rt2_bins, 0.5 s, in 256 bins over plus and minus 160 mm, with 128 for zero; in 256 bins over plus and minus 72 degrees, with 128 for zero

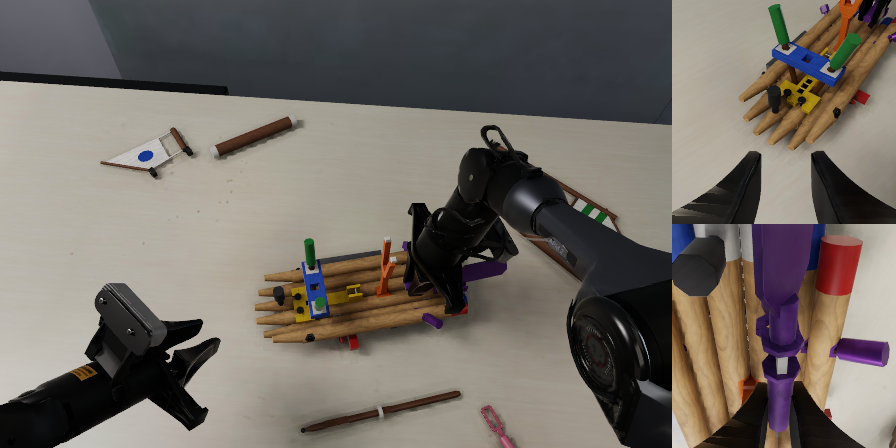R 336 -108 79, -15 22 -96, -96 -28 8, 11. L 199 150 153, 66 -51 -55, -61 -79 0, 26. Camera -8 -31 734, 55 6 -83, 10 -99 0

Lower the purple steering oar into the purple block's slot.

0 128 129 125 128 127 128 255 128 128 128 128 128 128 183
